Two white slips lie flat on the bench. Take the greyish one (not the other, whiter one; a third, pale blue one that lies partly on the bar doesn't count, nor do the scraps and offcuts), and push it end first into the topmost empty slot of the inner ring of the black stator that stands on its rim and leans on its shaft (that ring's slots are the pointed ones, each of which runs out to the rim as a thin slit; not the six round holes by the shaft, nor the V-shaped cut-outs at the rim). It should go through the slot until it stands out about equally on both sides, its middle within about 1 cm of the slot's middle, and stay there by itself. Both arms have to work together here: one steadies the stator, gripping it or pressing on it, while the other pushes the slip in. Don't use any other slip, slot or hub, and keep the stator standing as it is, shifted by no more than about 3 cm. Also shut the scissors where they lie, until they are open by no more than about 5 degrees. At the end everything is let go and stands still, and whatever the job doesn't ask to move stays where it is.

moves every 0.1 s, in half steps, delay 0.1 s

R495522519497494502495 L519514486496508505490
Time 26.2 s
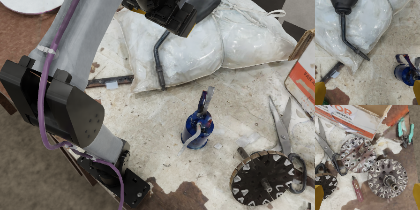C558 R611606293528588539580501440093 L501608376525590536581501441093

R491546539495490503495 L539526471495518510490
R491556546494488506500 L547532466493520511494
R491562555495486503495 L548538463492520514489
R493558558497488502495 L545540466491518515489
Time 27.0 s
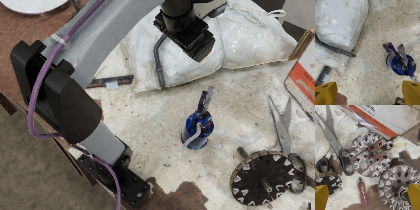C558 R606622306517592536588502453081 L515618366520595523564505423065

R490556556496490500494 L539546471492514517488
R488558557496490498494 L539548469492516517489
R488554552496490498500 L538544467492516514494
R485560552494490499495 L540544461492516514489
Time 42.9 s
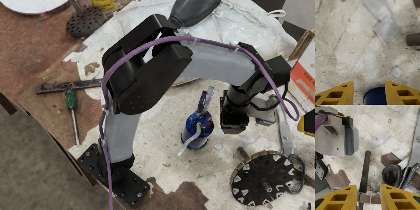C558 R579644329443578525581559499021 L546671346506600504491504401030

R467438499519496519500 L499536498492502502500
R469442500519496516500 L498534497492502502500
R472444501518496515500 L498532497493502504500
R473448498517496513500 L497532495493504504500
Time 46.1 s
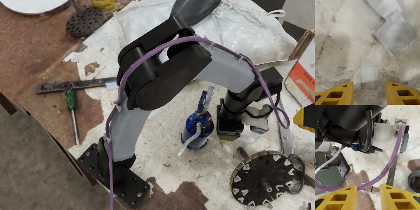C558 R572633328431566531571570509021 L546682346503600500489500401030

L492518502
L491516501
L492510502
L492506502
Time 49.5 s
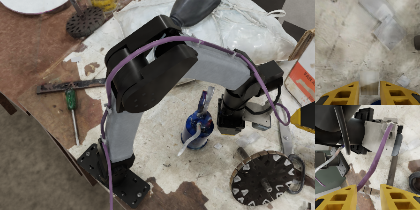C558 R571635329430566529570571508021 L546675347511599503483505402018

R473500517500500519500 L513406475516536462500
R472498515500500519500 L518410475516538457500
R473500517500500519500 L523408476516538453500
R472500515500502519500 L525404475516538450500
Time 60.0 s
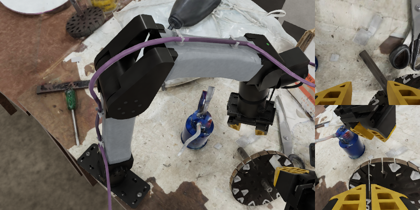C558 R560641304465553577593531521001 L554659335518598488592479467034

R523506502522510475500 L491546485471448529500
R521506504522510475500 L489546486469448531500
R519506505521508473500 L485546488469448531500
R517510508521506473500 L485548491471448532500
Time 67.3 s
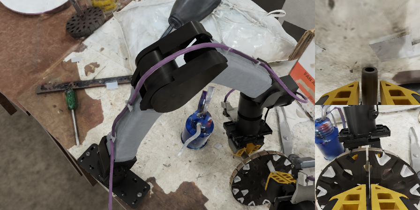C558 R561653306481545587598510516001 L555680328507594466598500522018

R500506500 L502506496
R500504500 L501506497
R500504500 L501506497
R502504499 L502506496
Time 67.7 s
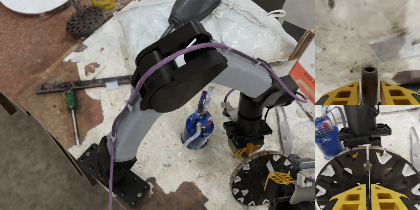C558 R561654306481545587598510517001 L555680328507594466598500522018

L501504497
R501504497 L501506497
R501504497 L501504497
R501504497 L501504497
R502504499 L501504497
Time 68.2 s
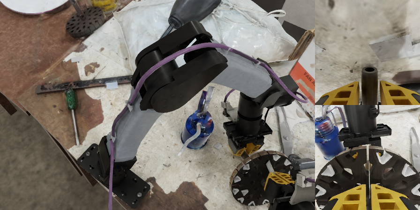C558 R561654306481544588598510517001 L555680328507594466598500522018

L501504497
L501506497
L501504497
L501506497
L501506497
R500500500485500498500 L501506497
R499498503469498496500 L501504497
R500496504456498494500 L501504497
R500496504453498492500 L501506497
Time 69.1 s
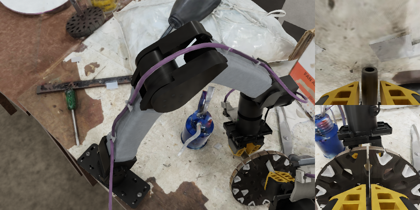C558 R561653307480551584598510517001 L555680328507594466598500522018

R501494502467500492500 L501506497
R502490499481500495500 L501504497
R503488501489502497500 L501504497
R501486502492500498500 L501504497
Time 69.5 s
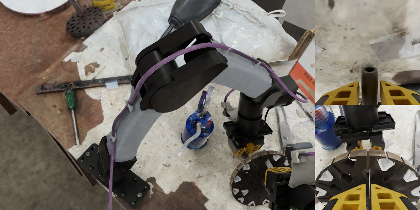C558 R561653308481564575598510517001 L555680328507594466598500522018

R502484503 L501504497
R500484504 L501504497
R500484504 L501504497
R502484503 L501504497
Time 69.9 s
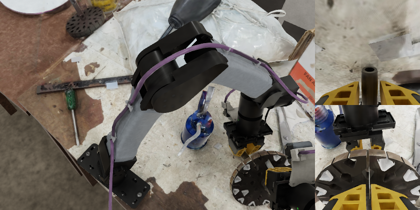C558 R561653308481565573598510516001 L555680328507594466598500522018

R500484504 L501504497
R500484504 L501504497
R500484504 L501504497
R499486503 L502504499
R499490503 L501504497
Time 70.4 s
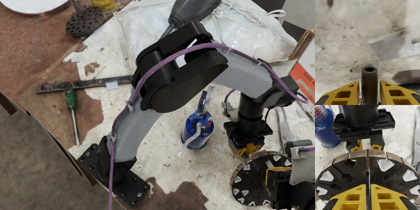C558 R561653308481567572598510516001 L555680328507594466598500522018

R499492503 L501504497
R499494503 L499504498
R499494503 L499504498
R499496503 L499504498
R499496503 L501504497
R501496502 L499504498
R501496502 L499504498
R501496502 L501504497
R501496502 L501504497
R501496502 L499504498
R501496502 L499504498
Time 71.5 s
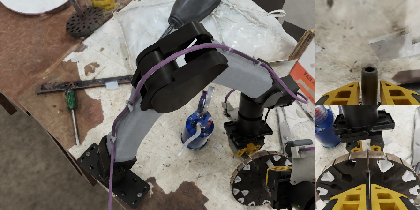C558 R561652308482567572598510516001 L555680328507594466598501522018

L502504499
L501504497
L502504499
L499504498
R500500504 L499504498
R499500510 L501504497
R498504513 L499504498
R498506513 L499504498
R498508513 L499504498
R498512513 L501504497
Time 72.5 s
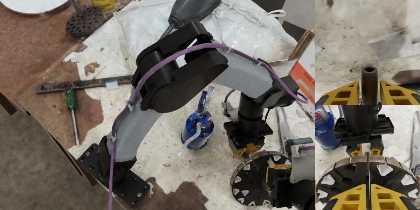C558 R561651309482566573598509517001 L555680328507594466598501522018

R496512509 L499504498
R497512507 L499504498
R499514503 L499504498
R498514501 L501504497
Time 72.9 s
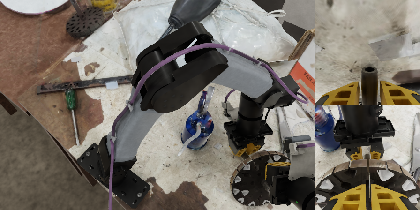C558 R561651311482565573598508517001 L555680328507594466598501522018

R498514501 L499506498
R500514500 L499504498
R499514498 L499504498
R498512497 L499504498
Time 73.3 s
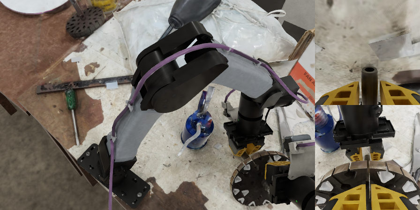C558 R561652311482565573598509517001 L555680328507594466598501522018

R498512497 L501504497
R498512497 L499504498
R499512494 L500504500
R499510494 L499504498
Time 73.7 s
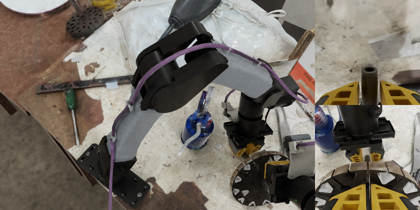C558 R561652311482565574598509516001 L555680328507594466598501522018

R499508494 L501504497
R500506496 L499504498
R500506496 L500504500
R500504496 L499504498
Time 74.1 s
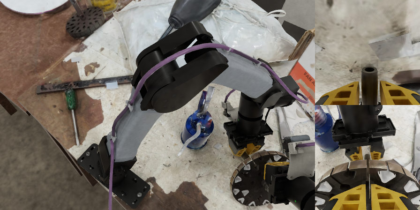C558 R561653311482566573598509516001 L555680328507594466598501522018

L499504498
L499504498
L499504498
L499504498
L499504498
L500504500
L499504498
R500504496 L499504498
R501506494 L499504498
R501506494 L499504498
R501504497 L499504498
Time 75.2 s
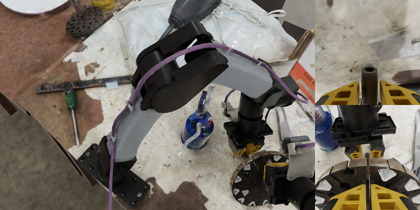C558 R561654311482566572598510516001 L555680328507594466598501522018

L499504498
L501504497
L499504498
L499504498
L499504498
L499504498
L499504498
L500504500
L499504498
L499504498
L499504498
R500498500503500501514 L499504498500502500523
R500498500503500501514 L499504498500502500523
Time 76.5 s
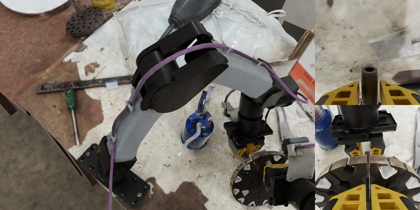C558 R561654310482567572598510516003 L555680328507594466598501521022

R500498500503500501509 L501500502502502499514
R499496503 L504490510
R500496504 L505488511503498493500
R500496504 L505488511503498493500
R504478488 L502466515
R509462469 L504442521503500493500
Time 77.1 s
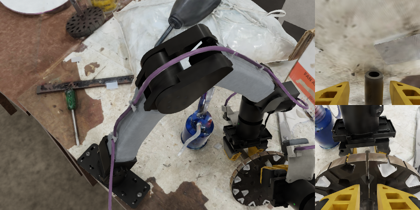C558 R561654310482566572598510516014 L554682326504594465598503520040

R512438448 L502412529503498493500
R510420433 L500388535
R501438448494494501500 L498406527
R489472462490492504500 L491438512
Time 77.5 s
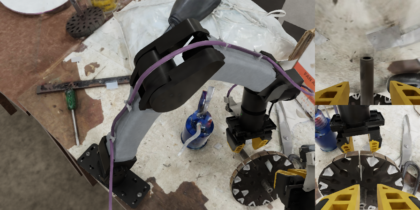C558 R565644304486562577599507512014 L556673330507594467598500522040

R480504475487490506500 L485468502
R482508483489492505500 L488478503
R487500490493494504500 L493480504
R490498492495496503500 L496480505
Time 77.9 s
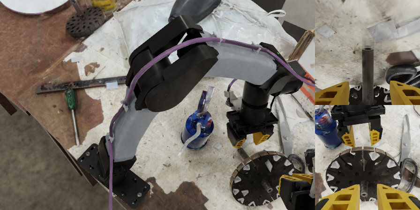C558 R564643301484564575599508514014 L555670330506594466598501521040

R492494495 L500480507
R496492500 L501482506
R498492501 L503486505
L501492502
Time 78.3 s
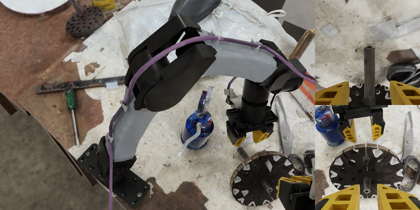C558 R564642300482565574598509515014 L554668331506594466598501521040

hold
hold
hold
hold
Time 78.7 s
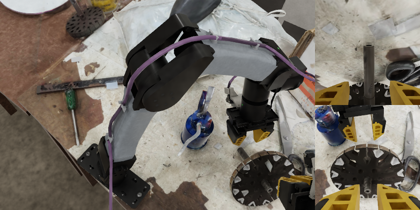C558 R563642300482566573598510516014 L554667331507594467598500521040

hold
hold
hold
hold
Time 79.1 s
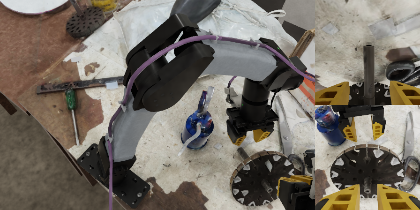C558 R563642300482566573598510516014 L554667331507594467598500521040

hold
hold
hold
hold
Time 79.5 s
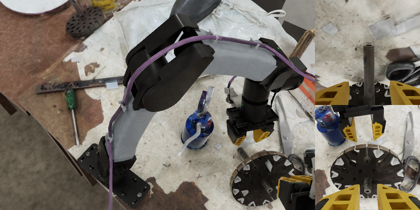C558 R563642300482566573598510516014 L554667331507594467598500521040

hold
hold
hold
hold
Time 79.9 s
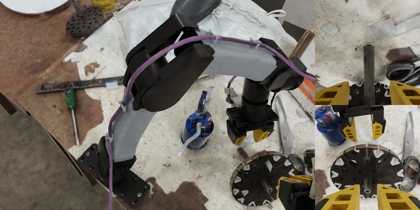C558 R563642300482566573598510516014 L554667331507594467598500521040

done
